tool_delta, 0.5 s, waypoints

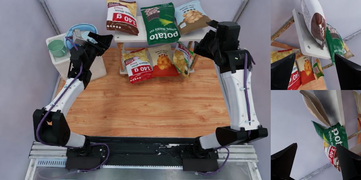R 283 489 567, 15 41 90, -35 87 -34, 82. L -153 568 625, 33 -13 94, 54 -79 -30, 82. Camera 953, -2 86 51, 100 2 0

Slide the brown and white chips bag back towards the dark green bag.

R504516502494502497501 L500500500500500500501
